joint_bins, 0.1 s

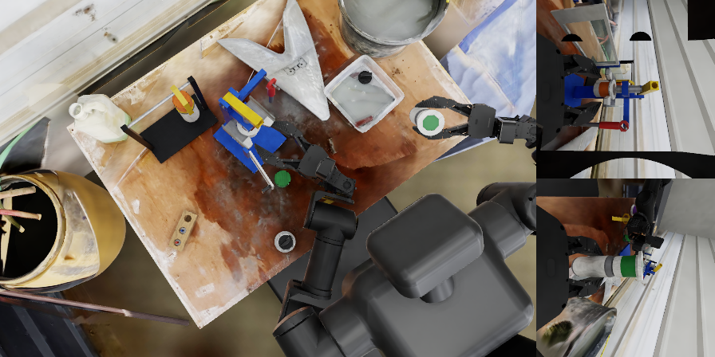R joints 79 -37 -41 -123 -22 -36 38, 248 -306 159, 66 67 -33, 75 -55 38, 50. L joints 3 4 -49 -108 -3 11 73, 437 46 144, 91 42 -4, 42 -91 -1, 62. Camera 226 175 1210, 10 -7 -99, -57 -82 0

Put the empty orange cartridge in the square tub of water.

128 128 128 128 128 128 128 17 126 130 126 128 130 128 130 149
